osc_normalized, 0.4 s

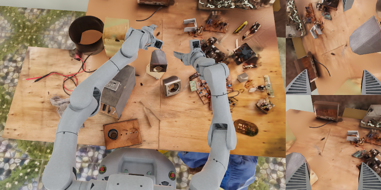R 759 -217 258, 68 15 -72, 25 -97 3, 118. L 806 -18 296, 58 -15 -80, -74 32 -60, 120. Camera 31 -29 1407, 36 2 -93, 8 -100 1

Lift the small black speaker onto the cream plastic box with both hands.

done
